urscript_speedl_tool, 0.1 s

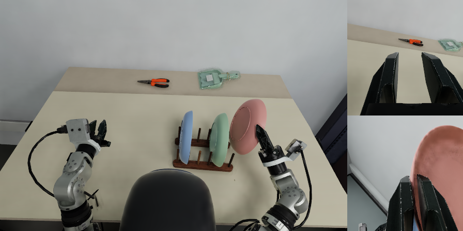R 259 491 433, -37 -53 76, 33 70 64, 7. L -206 513 460, 9 5 99, 97 -22 -7, 25. Camera 731, 2 72 70, 100 -3 0

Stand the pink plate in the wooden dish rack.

speedl(in_tool([-0.015, 0.001, -0.002, 0.00, 0.00, 0.00]), a=5) # right
rq_move(255) # right
speedl(in_tool([0.000, 0.000, 0.000, 0.00, 0.00, 0.00]), a=5) # left
rq_move(184) # left
